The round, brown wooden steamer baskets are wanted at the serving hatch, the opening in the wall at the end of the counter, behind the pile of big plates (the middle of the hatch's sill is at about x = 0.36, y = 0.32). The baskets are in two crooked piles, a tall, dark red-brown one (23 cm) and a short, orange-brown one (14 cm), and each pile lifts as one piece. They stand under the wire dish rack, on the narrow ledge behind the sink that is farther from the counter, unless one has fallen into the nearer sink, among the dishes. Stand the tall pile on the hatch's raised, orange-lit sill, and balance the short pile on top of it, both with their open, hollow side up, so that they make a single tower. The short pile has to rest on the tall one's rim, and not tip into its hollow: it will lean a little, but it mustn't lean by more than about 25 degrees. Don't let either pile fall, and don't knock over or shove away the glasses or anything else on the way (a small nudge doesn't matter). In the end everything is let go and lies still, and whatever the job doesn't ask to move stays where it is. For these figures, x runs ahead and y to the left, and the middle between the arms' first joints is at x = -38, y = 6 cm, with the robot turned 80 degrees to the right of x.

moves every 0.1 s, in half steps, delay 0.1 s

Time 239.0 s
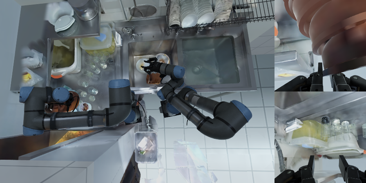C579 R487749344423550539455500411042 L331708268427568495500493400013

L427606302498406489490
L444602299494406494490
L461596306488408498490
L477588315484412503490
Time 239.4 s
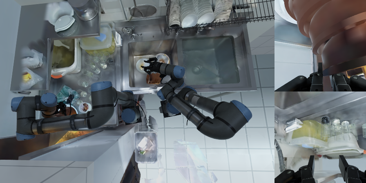C579 R487749344423550539455500411042 L319726232447572455555489417013

L492576333481418506490
L501564354478428507490
L508552377478440509490
L511542404480452510490
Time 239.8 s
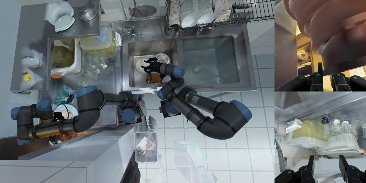C579 R487749344423550539455500411042 L317740203474563427588484455013

L510528429483464507490
L509518458488478504490
L505506480496490501490
L502502494
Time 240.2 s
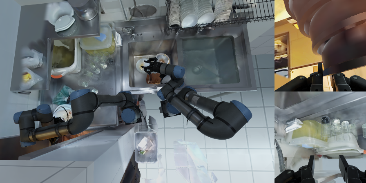C579 R487749344423550539455500411042 L318745191488555417596485476013

hold
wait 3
L503502499
L503504499
L503506499
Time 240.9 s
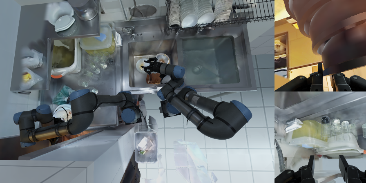C579 R487749344423550539455500411042 L318745191489555417596485477013

L500506500
hold
L500504500
L500504500
